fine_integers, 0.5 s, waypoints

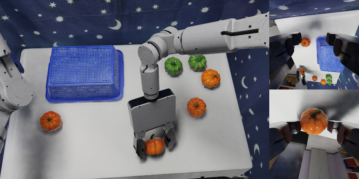R 229 -72 37, -43 -7 -90, 25 -97 -4, 93. L 481 439 196, -13 -5 -99, 98 -14 -12, 101. Camera 66 21 1018, 40 -3 -92, -7 -100 0
22903,-7173,3657,30196,3920,-7055,9271,48051,43903,19580,-23221,-20296,2008,10081

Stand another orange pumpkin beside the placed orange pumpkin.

23071,-7141,4218,30190,3927,-7029,10051,48015,43825,19358,-23175,-20371,2054,10089
